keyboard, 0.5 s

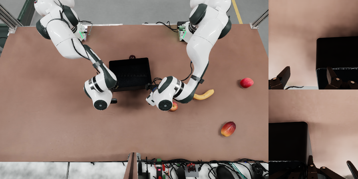R -189 960 383, -3 76 64, -100 1 -6, 5. L 143 939 370, -2 78 63, -100 0 -3, 79. Camera 1043, -1 94 33, 100 1 0

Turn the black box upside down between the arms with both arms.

R> x5 L> a10 r19 w18 i1 q2 j1 x1
